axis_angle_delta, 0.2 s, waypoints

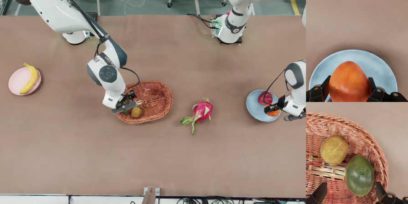R 525 -149 92, -2 1 -100, 37 -93 -2, 85. L 555 672 65, 0 -1 -100, 27 -96 1, 63. Camera 868 28 1050, -34 -2 -94, -1 100 -2

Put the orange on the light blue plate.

right position: 0.3 0.8 -3.4; rotation: -0.31 -0.89 -0.34 1.1; gripper: 8.5
left position: 0.3 0.2 -2.8; rotation: 0.51 -0.86 -0.03 0.6; gripper: 2.3
